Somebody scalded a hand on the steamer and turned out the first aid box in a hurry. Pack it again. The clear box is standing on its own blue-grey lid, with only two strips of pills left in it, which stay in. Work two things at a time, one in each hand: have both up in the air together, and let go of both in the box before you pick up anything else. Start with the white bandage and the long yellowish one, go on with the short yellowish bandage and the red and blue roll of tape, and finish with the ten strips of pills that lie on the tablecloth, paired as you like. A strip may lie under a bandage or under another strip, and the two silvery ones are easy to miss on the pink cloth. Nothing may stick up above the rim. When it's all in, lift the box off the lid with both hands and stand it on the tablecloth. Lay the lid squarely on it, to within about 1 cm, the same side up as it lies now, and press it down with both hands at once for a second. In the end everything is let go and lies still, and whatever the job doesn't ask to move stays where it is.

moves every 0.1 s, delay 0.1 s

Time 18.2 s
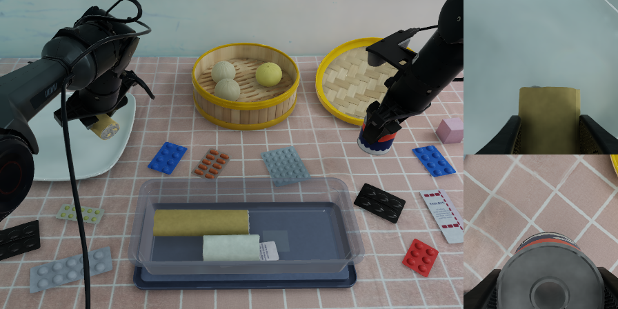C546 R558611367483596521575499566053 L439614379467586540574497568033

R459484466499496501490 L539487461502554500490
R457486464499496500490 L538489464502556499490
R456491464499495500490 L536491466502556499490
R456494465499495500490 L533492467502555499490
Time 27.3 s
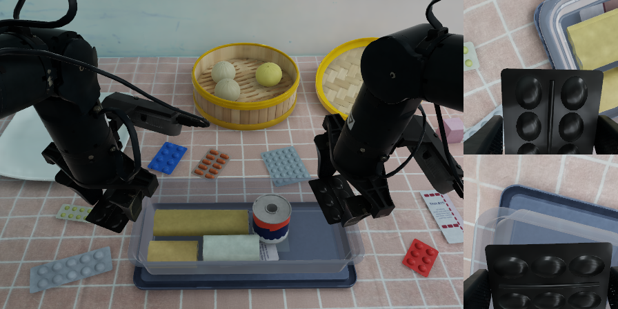C546 R534607331496600509527509404070 L460606327506600506592497461054

R492555494494506496490 L542531498496483500490
R500557498493503494490 L524540500495491502490
R503544499494501495490 L511536503495497503490
R503533499496501496490 L505529504497499502490
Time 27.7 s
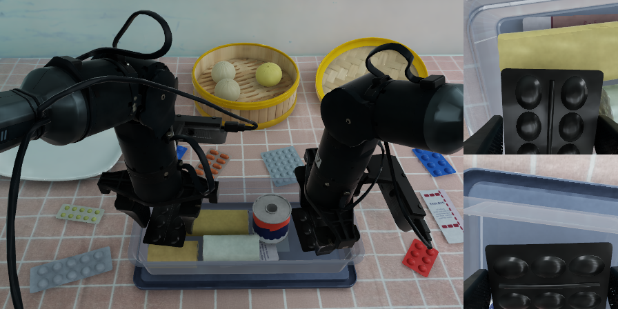C546 R528622328498600503517503401070 L477614325504600502599496487054

R504521499497501497514 L502517503498500501514
R504514499498501498506 L502509504500500500506
R504510499 L501506503
R503509499 L502505503
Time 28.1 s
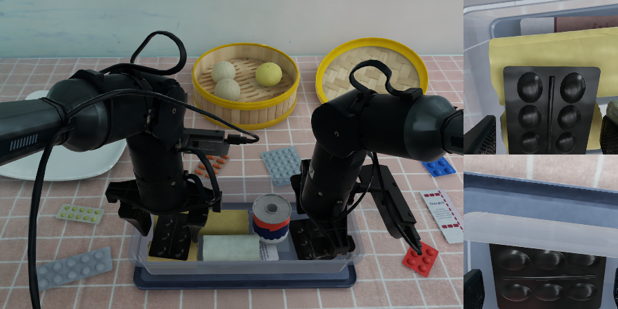C546 R528626328500600501517501401077 L477619325503600499599497487061

R503509498 L502505503
R503509498 L502505503
R503508499 L501504502
R502496499500500499500 L501494501502500499500
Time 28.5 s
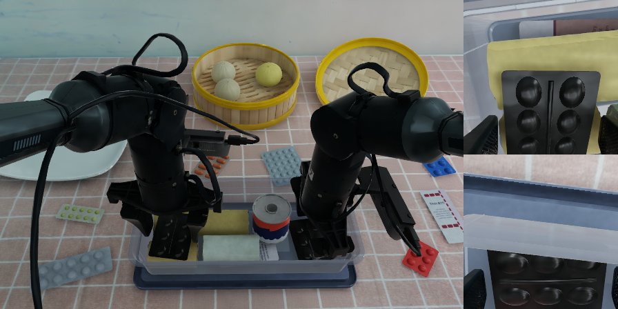C546 R528628328500600501516500401076 L477620325503600500599497487060

R502484499502500500500 L501484501504500498500
R502461500505500503500 L497465499507502497500
R502440501508500505500 L494450498509503496500
R514443508508495503500 L479456494508512498500
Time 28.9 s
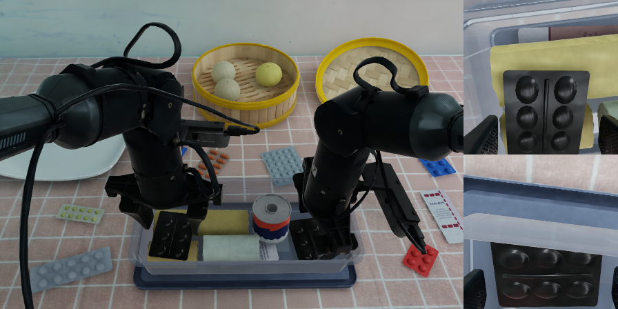C546 R528625328500600502516502401076 L478616326505600503599496487060

R525454516506490500500 L467469490505520501500
R546473530506476493493 L454489487502532505504
R561485540507463487493 L448504483499540507500
R566491543507453484500 L454512484499541506500
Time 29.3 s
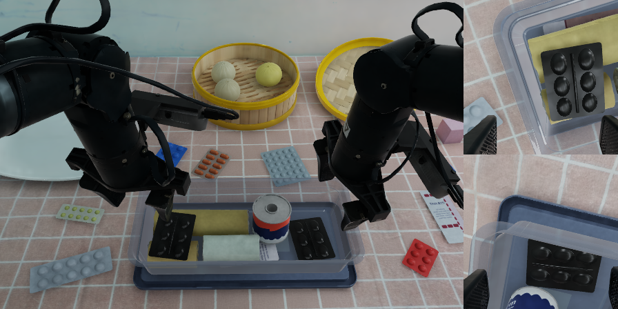C546 R537610334500600510531509406071 L467604325507599510593497464062

R564495542506448482500 L463515487500538504500
R559501541505445484500 L471517490499535501500
R556505541505444486500 L473519491499534500500
R555509543507443489500 L473523490499534499500
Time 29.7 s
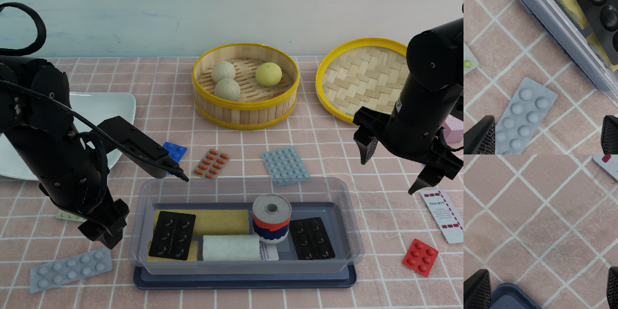C546 R559611346509598517579503438070 L454610322506600505570500429063

R556512544508442492500 L473526490499533499500
R558518544510445495500 L475526490499528499500
R559523544510449498500 L478525491499523499500
R547519537509463499500 L484522492499515499500
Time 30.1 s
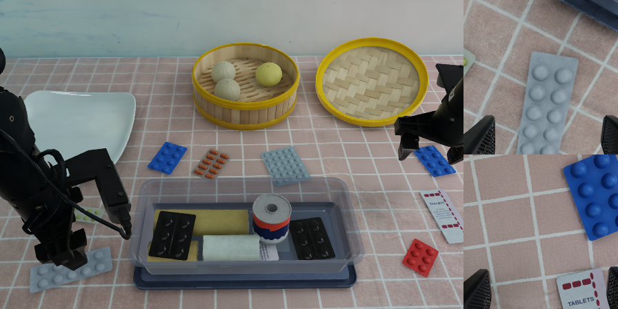C546 R579617359502596527600499497070 L445617320508600503542499409063

R536512531508475500500 L489518493498510499500
R519502521506487501500 L495512494498505498500
R506496514505494501500 L498507495498502498500
R500493509504498501500 L501505494
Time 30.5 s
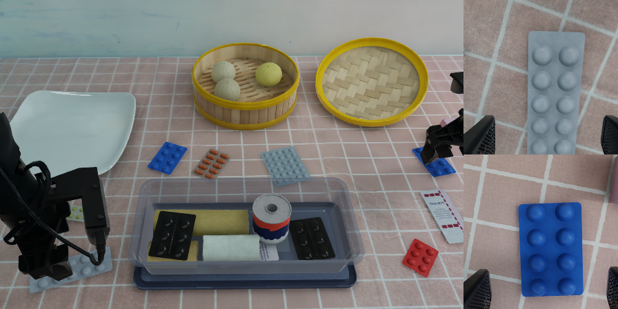C546 R591624366493595531597499524070 L441621319509600502532499405063

R500493507503499501500 L501504494
R500493507 L501504494
R500493507 L501504494
R501495504 L501503495
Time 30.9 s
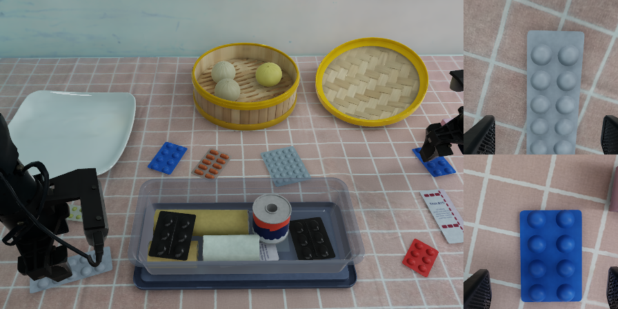C546 R590623367492594532597499526070 L441622319510600501532498405063

R501497502 L501502497
R501498501
R501498501
hold
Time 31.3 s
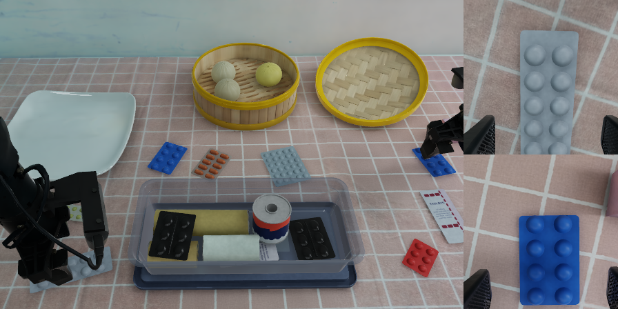C546 R591622368491594533597500526070 L441622318510599500532497405063

hold
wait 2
R499510504 L501510500
R498520507 L502520500500501501500
R498526509 L502525501
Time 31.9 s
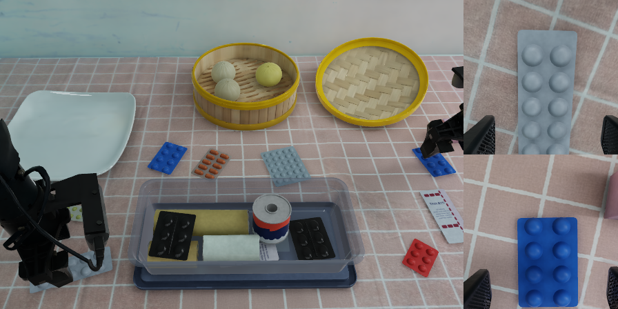C546 R591623368491594534597500526070 L441624318510599499532496405063

R497528508 L502524502
R496522506 L503519502
R496516505 L503514502
R496509503501500499460 L503507502502501500460
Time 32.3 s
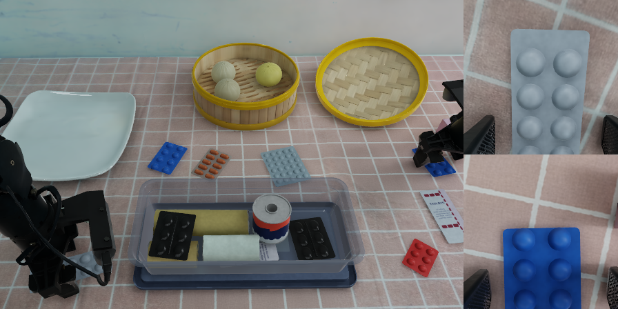C546 R591631370492594533597500525070 L441631318510600499532496405063

R496506501500500500460 L503507501501501500460
R496507499499500500460 L502507501501500500460
R496506498498500500460 L501506502501501501461
R496506498498500500460 L501506502501501501461
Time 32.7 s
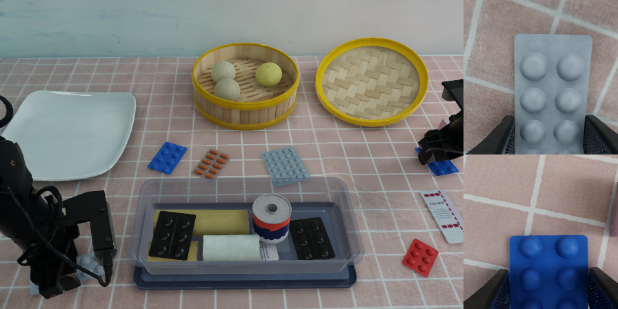C546 R592631372492593535597499525046 L442631317511599499532496405040

R496506498498500500460 L500506502501500501461
R496495497 L500496502
R497485497 L500485502
R498468497 L501468502
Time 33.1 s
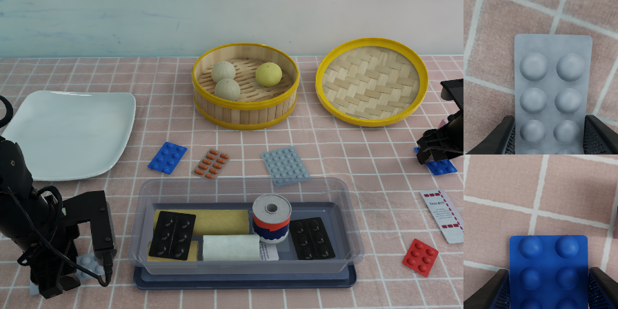C546 R591631372492594534597500524046 L442631317510599499532496405040

R500451498 L501451502
R501456500 L501460502
R502470500 L500476501
R502485499 L500490501
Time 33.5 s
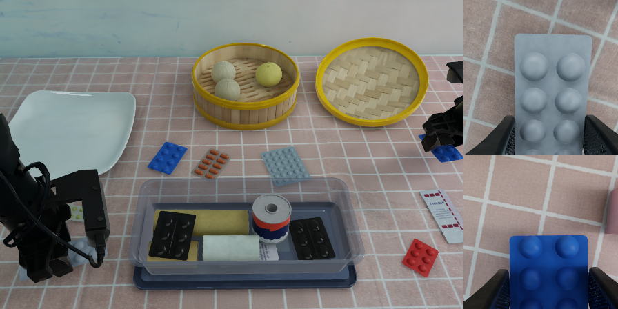C546 R590622371491594533597501525046 L442621318511599500532496405040

R502491499 L500493502
R502491499 L500493503
R502491499 L500493503
R502491500 L500494503
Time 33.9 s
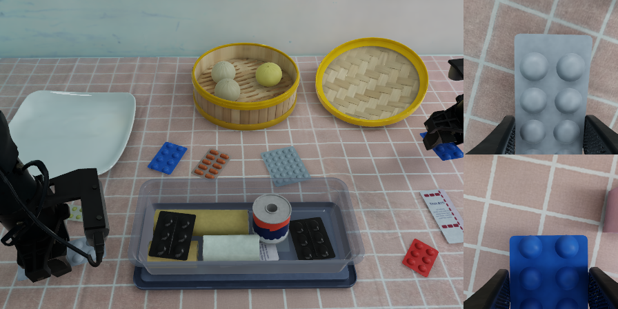C546 R590621371491594532597500525046 L442620317510599499532496405040

R501493501 L500496502
R501496501 L500498501
hold
hold
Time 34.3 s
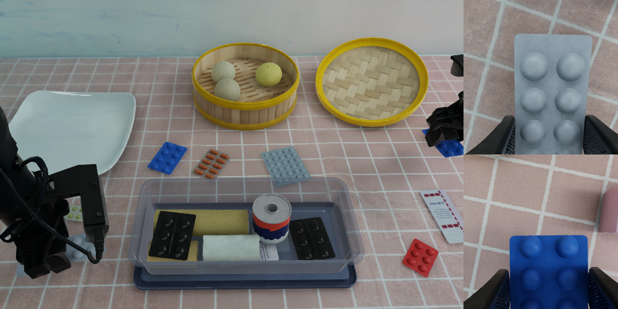C546 R590619371492594533597500525046 L442619318510600500532497405040

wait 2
R486496490 L504490501500495499490
R473492481500501500490 L508480502500490499490
R455487468500503501490 L517473504500478499490
R443485461500505501490 L524472506500470499490
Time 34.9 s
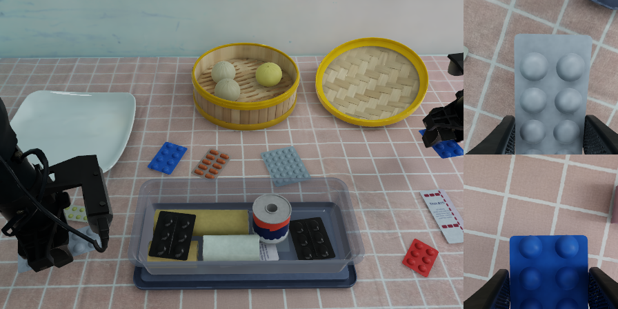C546 R585616367492594533597500524046 L444615319510599501538497408040

R437486456500508501490 L530478507499463499490
R436488454501509500490 L532483508499460499490
R436492454501510500490 L532490508499458499490
R437495454500510501490 L532496509499457499490
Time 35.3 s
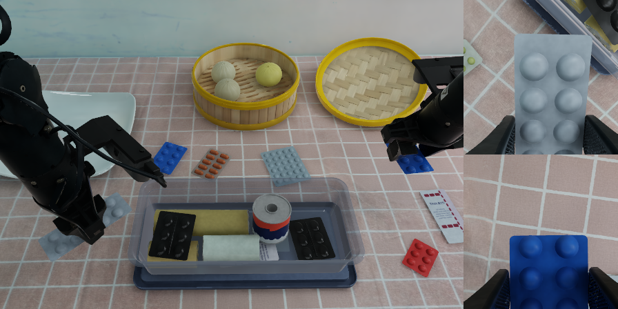C546 R563610352495594534599499517046 L454606322509599506571498430040

R437500454500510501490 L534501509498457500490
R437503452500510501490 L535503510498457500490
R442508454499508500490 L537507511499460500490
R447511456498507499490 L538510512499463499490
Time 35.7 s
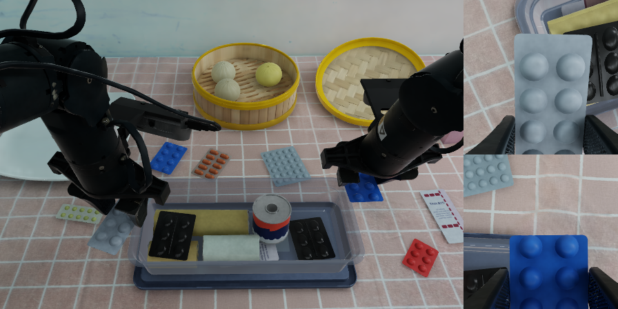C546 R540608338497593535600500508046 L466605324506599509595497470040

R463524467498505499490 L532519510499474500490
R478537477499504499490 L525526508499483500490
R492549489498502498490 L514529505500492500490
R498553495 L508528506501496500490
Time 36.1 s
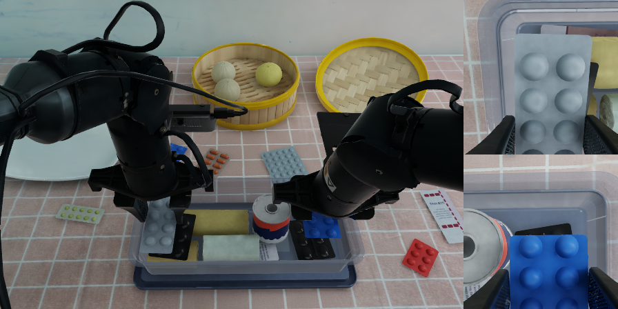C546 R527613327499593536600501502046 L475611326503600508600497498040

R500543498 L503523504
R501533499 L500521502
R502521499499499499514 L499515500499501501514
R502514498499499499505 L499511500499501501506
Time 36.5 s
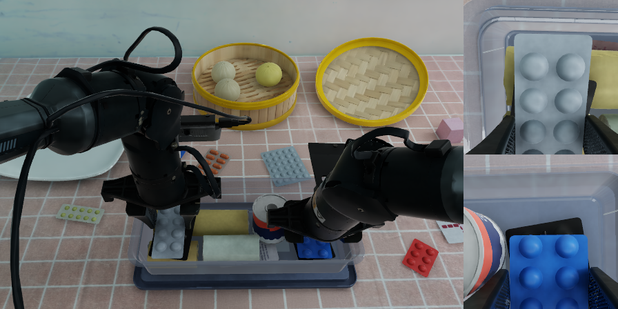C546 R527624327499593536600500502047 L477616327503599510600497501041

R502511497 L499509500
R503511497 L499508500
R503511497 L499508500
R503511497 L499507500
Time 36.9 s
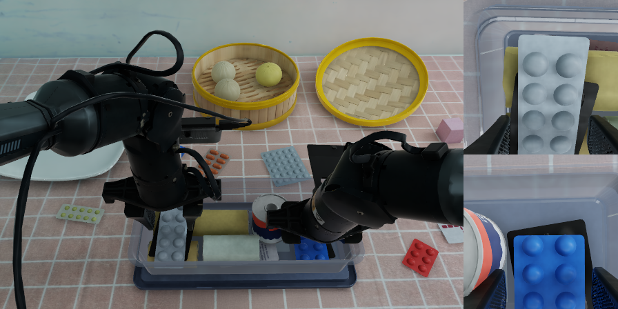C546 R527624327499593536600500502051 L477617327503600509600497501046

R503509497 L499506499
R502497498 L499496499501500500500
R501486499 L499485500
R502468498 L503474510503501499500
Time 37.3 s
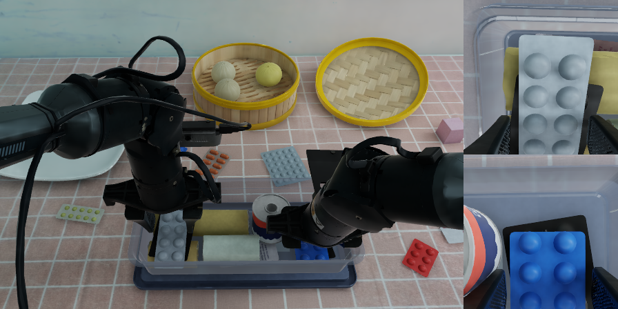C546 R527626327499594535600500503051 L477618327502600509600497501046

R501450499 L507465520504503498500
R512446498499503501500 L513469542507510498525
R524450496497506501500 L517479558509518499525
R542469493492515501508 L517494560509522500513
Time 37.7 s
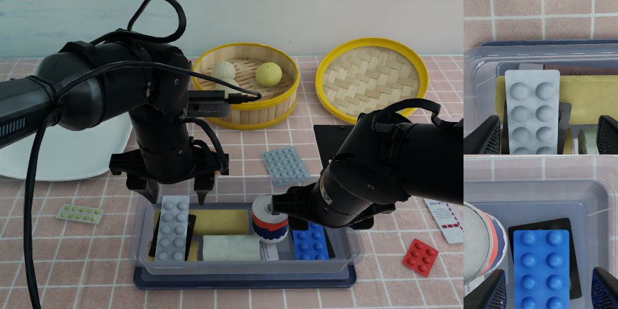C546 R529614327501594535600499502051 L481609336505599515600496494063

R553484492489522502508 L516502556508522500500
R559503490485530504500 L514510550507521500500
R562516488482535506500 L514514547507520499500
R560528487482536508500 L514519542505517498500
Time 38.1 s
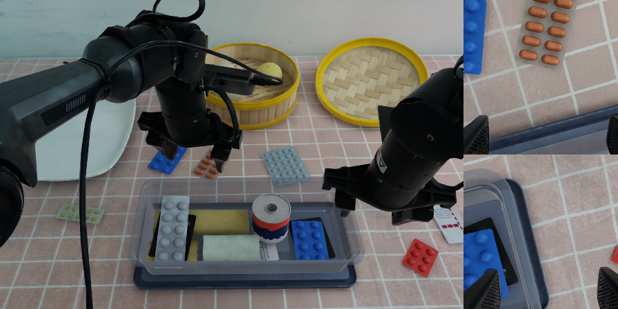C546 R547610325507597522597499476058 L486612355509597521595498469070

R557536487483536510500 L513521537504515498500
R544534489487526508500 L510517528503510498500
R531528492491517506500 L508513521502506498500
R514515497497508504500 L505504513502503497500
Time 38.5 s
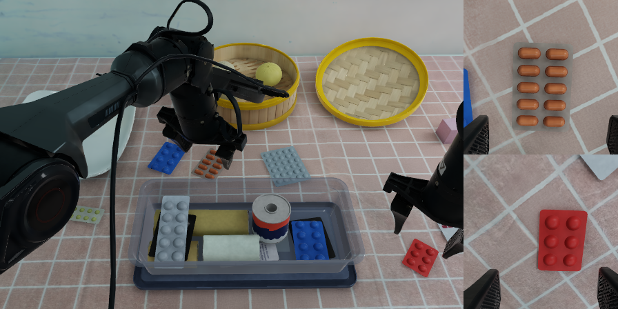C546 R564619321504600503583498444058 L489621365512597521589499455070

R504506499499503503500 L503497508502501497500
L502493506502500497500
L502493505
L502493504
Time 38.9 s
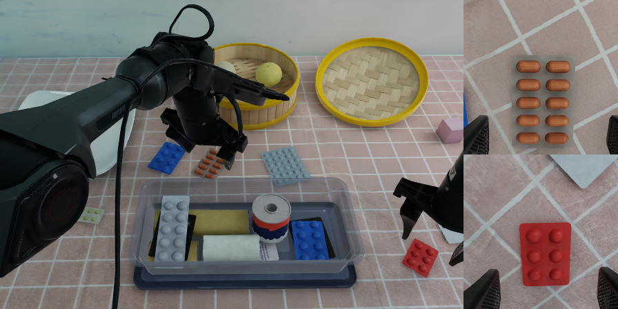C546 R568623321502600501579499439058 L490623367513597521588498452070

L502493504
L502494504
L501495503
L500497501
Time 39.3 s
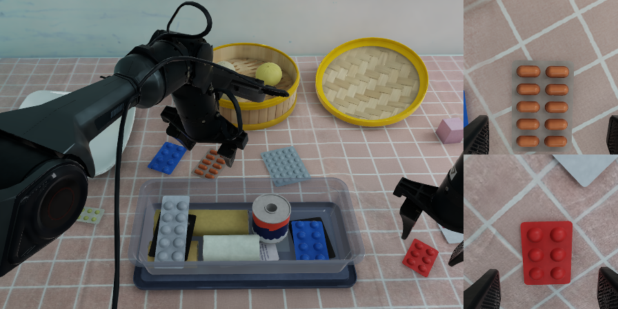C546 R568623321501600501579500439058 L490622368515596522588497453070

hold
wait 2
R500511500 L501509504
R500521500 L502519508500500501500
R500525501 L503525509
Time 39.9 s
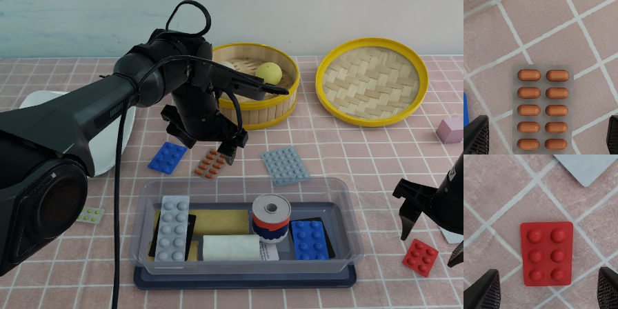C546 R568625321501600500579499439058 L491623369515596523588497453070

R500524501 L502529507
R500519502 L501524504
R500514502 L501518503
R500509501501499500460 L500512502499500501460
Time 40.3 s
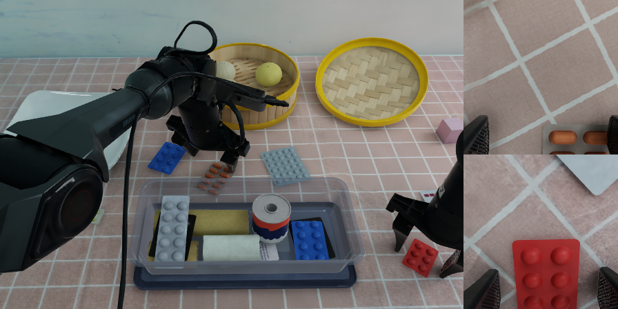C546 R568631320501600500579499439058 L492630371515596523588497453070

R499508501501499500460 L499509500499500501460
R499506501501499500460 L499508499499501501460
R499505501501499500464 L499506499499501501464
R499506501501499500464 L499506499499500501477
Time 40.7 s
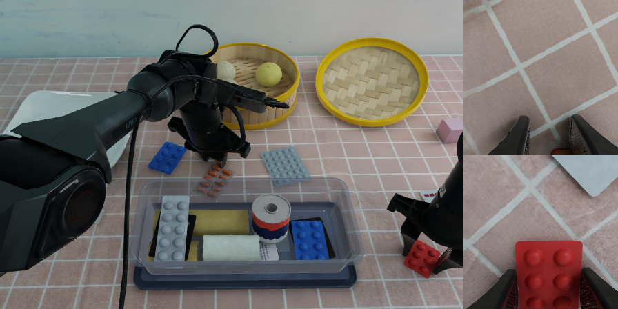C546 R568631320501600500579499439037 L492631371515596523588497453014

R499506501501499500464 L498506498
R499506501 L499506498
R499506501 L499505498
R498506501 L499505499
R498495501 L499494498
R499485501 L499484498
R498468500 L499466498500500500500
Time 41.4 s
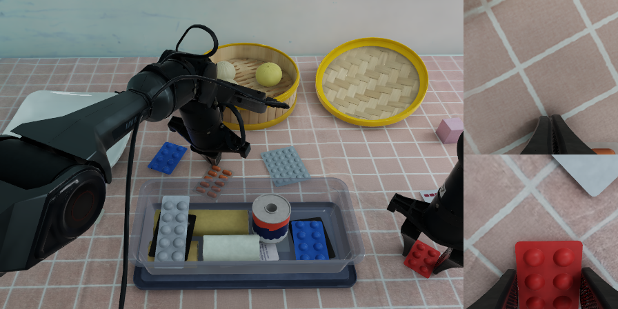C546 R568631320501600500579499439037 L492631371515596523588497452000

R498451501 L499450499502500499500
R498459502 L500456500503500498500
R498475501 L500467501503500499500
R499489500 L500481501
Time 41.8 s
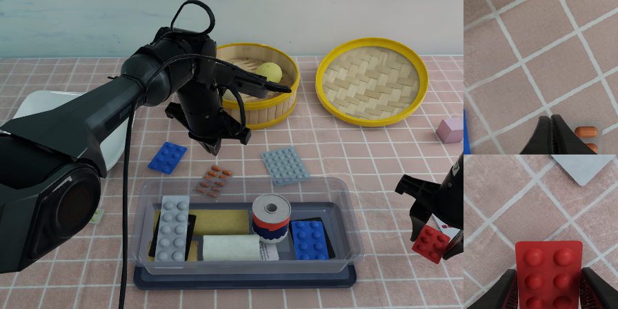C546 R568621321501600500579499439037 L492622371515596523588497452000

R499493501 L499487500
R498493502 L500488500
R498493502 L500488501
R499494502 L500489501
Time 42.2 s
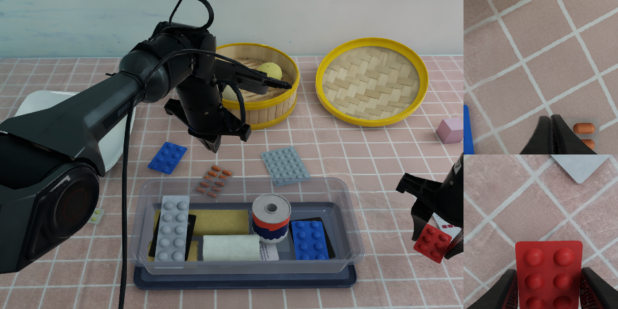C546 R568620320501600500579499439037 L492621371515596522588497452000

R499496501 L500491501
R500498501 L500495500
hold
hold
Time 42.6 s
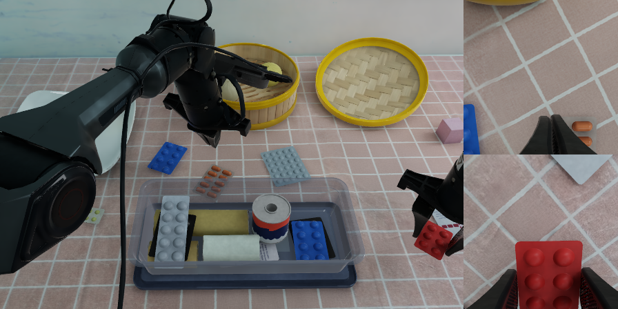C546 R568619321501600501579500439037 L492618371516596524588498452000

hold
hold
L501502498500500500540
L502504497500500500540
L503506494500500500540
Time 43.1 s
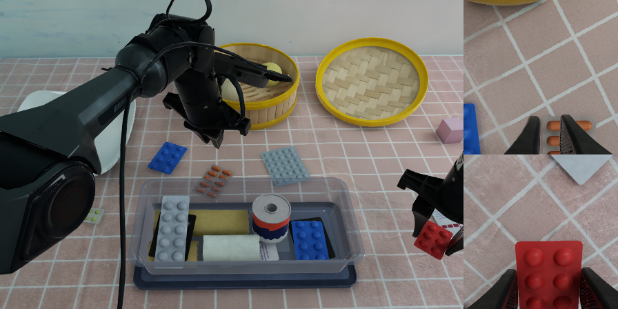C546 R568619321501600501579500439037 L492618371516596524588498452022

L503508493500500500538
L506511489499500500525
L509512486498500500510
L509520488496500502500
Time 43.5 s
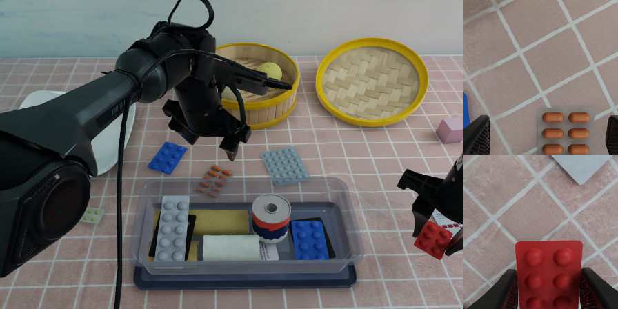C546 R568619321501600501579500439037 L492620368515596523588497453070

L508528491494500503500
L506531496494500503500
L504533499494500503500
L502526500496500502500
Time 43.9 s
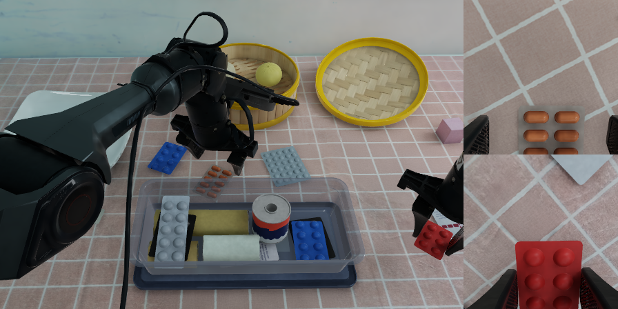C546 R568619321501600501579500439037 L494626365513597519588497453070

L502520501497500501500
L502512500498500501460
L502508500499500501460
L501508498499500501460
